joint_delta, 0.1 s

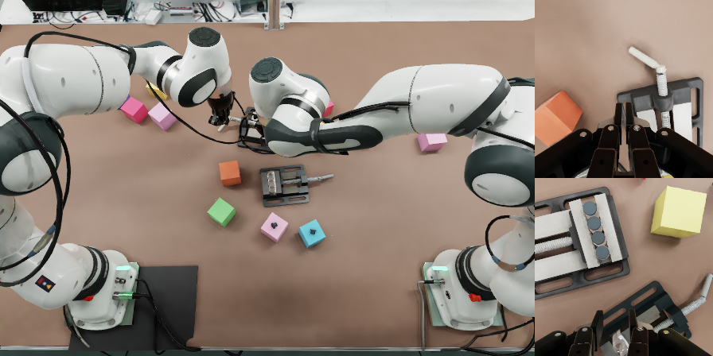R joints 45 29 12 -99 -11 123 88, 376 -1 134, 2 -10 -100, -43 -90 8, 30. L joints -34 17 -5 -119 3 136 -106, 461 169 127, 0 0 -100, 91 -41 0, 7. Camera -85 24 1035, 36 1 -93, 0 -100 -1

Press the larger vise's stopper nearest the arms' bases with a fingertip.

R514453511437527517569501 L481530494544507484469499
